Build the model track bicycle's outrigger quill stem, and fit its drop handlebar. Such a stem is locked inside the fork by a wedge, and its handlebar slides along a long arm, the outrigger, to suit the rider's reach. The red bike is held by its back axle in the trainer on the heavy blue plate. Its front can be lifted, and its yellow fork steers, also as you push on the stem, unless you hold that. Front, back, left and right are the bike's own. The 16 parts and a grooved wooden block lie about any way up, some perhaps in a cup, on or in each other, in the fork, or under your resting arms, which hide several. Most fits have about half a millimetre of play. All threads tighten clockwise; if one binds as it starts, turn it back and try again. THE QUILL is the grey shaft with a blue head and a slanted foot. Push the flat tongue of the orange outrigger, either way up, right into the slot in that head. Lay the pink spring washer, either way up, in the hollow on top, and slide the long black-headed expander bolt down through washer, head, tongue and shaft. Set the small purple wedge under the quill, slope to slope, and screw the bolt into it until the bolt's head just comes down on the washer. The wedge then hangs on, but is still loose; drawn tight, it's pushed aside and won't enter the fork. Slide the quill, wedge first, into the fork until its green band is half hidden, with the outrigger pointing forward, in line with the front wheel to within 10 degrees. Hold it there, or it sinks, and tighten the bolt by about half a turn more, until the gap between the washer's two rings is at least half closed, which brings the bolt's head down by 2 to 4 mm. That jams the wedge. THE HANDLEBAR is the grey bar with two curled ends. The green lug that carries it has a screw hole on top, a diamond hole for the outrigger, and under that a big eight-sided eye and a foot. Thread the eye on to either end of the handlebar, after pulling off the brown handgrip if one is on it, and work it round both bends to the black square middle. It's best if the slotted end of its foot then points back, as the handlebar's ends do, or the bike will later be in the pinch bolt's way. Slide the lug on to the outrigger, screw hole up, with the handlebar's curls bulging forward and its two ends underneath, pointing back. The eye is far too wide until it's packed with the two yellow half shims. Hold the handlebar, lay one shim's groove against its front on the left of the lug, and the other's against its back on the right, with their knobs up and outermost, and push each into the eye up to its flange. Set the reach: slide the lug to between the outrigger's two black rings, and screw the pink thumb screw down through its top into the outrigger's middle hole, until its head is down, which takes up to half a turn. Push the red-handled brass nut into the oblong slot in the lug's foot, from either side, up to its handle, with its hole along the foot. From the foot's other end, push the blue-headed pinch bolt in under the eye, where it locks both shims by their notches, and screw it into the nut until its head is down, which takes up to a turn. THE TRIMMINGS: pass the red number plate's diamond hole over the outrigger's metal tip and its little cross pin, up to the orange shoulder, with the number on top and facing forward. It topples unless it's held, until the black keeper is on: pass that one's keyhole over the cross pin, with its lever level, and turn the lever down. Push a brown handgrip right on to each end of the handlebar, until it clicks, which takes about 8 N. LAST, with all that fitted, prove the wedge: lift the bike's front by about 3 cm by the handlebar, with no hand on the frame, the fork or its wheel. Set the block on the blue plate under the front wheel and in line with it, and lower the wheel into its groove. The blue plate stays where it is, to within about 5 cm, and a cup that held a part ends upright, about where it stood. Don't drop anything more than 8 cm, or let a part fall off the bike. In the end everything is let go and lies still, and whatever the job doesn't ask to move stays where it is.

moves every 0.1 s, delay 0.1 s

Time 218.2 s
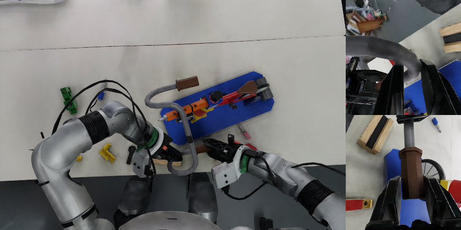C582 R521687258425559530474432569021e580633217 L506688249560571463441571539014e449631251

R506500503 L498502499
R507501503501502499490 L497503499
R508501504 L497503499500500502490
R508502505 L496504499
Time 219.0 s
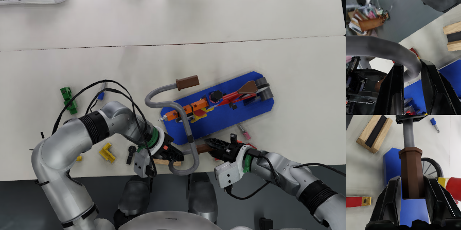C582 R522687258425558530474432569021e580633216 L507688249562570463442572538014e449631251

R510503506500504497490 L494505498499501504490
R505500505 L497502498
R504500504 L497502498
R504500504 L498502498
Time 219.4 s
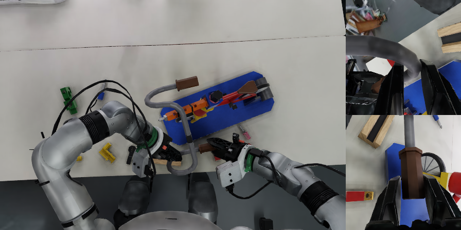C582 R524688258427561530473433570021e580633216 L505689249559571463440570538014e449631251

R504500505 L498502499
R503500504 L498501499
R502500504 L499501498
R501499502 L500500498
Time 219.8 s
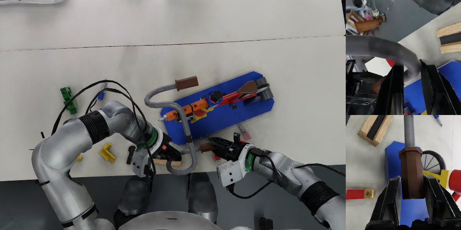C582 R525688259427561531474433570021e580633216 L505689249559572463439570538014e449631251

R501499502
hold
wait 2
R505499502
R511499503
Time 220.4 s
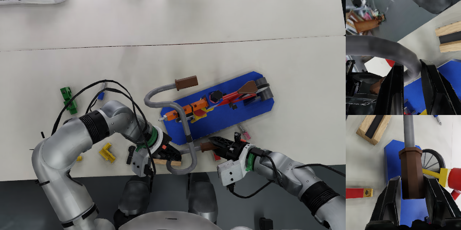C582 R525688259427561532474433570021e580633216 L505689249559572463439569539014e449631251

R510499503
R510499502
R509499501
R509499501 L502499500
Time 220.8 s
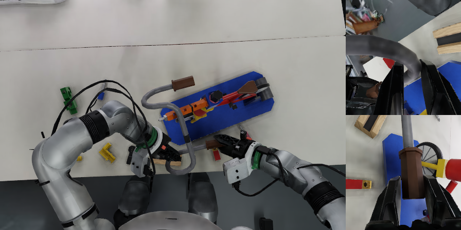C582 R529687261428561534475432569021e580633215 L504690249557573462438568539014e449631251

R504500498 L503498502
R504501497 L503498504501498497490
R504502496 L502498504501498498490
R506502497 L502499504
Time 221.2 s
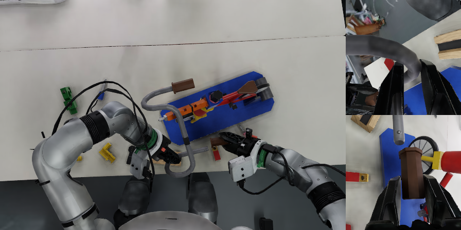C582 R532686262428560535476431569021e580633215 L504690247557572461439569538014e449631251

R507502496 L501499502
R504503496 L501499502
R501503495
R499503494498498500490
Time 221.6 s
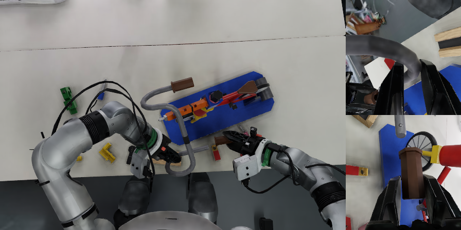C582 R534686263428560535476431568021e580633214 L504689248558572461439569538014e449631251

R498503494498498500490
R499504494498498500490
R499504494498498499490
R499503495498498499490
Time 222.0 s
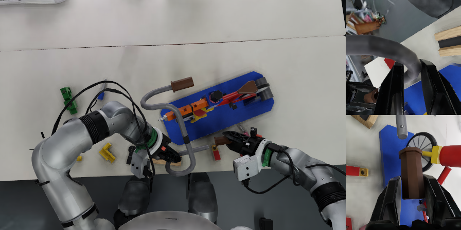C582 R534686263427559535477431569021e580633214 L504689248558572462439569538014e449631251

R499502497
hold
hold
hold
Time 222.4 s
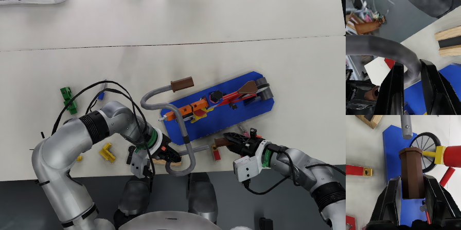C582 R534687262428561533475432569021e580633214 L504689248558572462439569538014e449631251

R511506500503500493490
R523511500507500486490
R529512501508499481490
R527510501508497479490
R523506503506495478490
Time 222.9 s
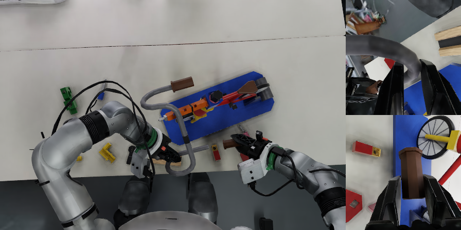C582 R542690262438569537464433565021e580632212 L504689248558572462439569538014e449631251

R521504504505495478490
R520502507504496478490
R520501508503497478490
R521500509504499477490
